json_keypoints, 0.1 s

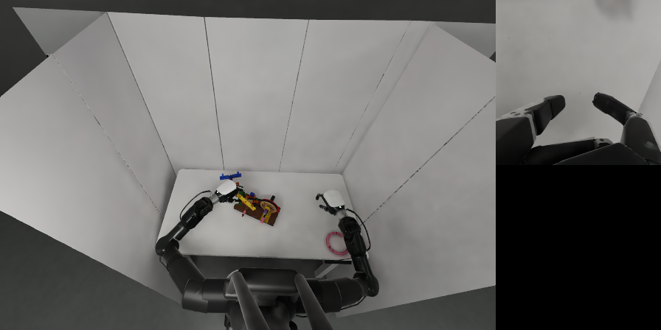R 465 -348 197, 35 20 -91, 86 32 40, 27, tips -8 125 177, -6 175 177, -9 119 109, -35 125 113, -59 129 105. L 471 75 217, -3 -61 -79, 64 -62 46, 17, tips 7 130 179, 7 170 177, 12 121 112, 39 124 115, 64 129 106. Camera -107 55 1200, 64 -1 -77, 1 -100 1
{"right": {"points": [422.6, -372.2, 306.7, 444.6, -355.8, 187.5, 485.2, -340.7, 206.5], "thumb": [-8.2, 125.4, 176.7], "index": [-6.3, 174.7, 177.2], "middle": [-8.9, 118.8, 108.6], "ring": [-34.6, 125.1, 113.1], "little": [-58.7, 128.8, 105.4]}, "left": {"points": [475.3, 149.2, 311.2, 483.1, 64.1, 225.0, 459.7, 86.8, 208.3], "thumb": [6.9, 130.4, 178.6], "index": [7.1, 169.9, 177.2], "middle": [11.8, 121.4, 112.0], "ring": [38.9, 124.4, 115.2], "little": [64.0, 129.1, 105.8]}}

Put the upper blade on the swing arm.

{"right": {"points": [422.8, -372.0, 306.7, 442.6, -356.5, 186.6, 487.2, -339.9, 207.3], "thumb": [-8.1, 126.0, 176.6], "index": [-6.2, 174.2, 177.1], "middle": [-8.9, 118.8, 108.4], "ring": [-34.5, 125.1, 112.9]}, "left": {"points": [478.8, 95.0, 342.1, 477.1, 13.1, 253.8, 467.0, 27.0, 243.5], "thumb": [6.9, 130.1, 178.7]}}
